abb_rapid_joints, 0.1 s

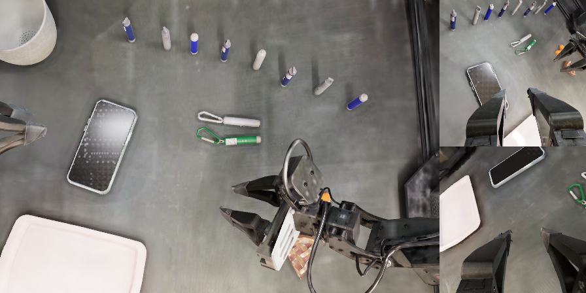R joints 11 1 55 49 -32 1, 14 -65 82, 25 81 -53, 77 -50 -40, 33. L joints 21 -43 52 0 31 -40, 101 190 214, 25 -71 -66, -59 -65 48, 26. Camera -3 1 701, 16 -7 -98, 0 -100 7
T_ROB_R: MoveAbsJ [11.2,1.2,55.5,48.6,-32.1,0.6], vmax, fine, tool0;
T_ROB_R: g_MoveTo 32.7;
T_ROB_L: MoveAbsJ [20.5,-42.7,52.0,0.3,31.3,-39.5], vmax, fine, tool0;
T_ROB_L: g_MoveTo 25.9;

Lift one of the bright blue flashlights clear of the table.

T_ROB_R: MoveAbsJ [13.7,-1.4,60.7,55.9,-37.2,0.8], vmax, fine, tool0;
T_ROB_R: g_MoveTo 32.6;
T_ROB_L: MoveAbsJ [21.3,-39.3,47.2,0.9,36.8,-45.1], vmax, fine, tool0;
T_ROB_L: g_MoveTo 26.3;
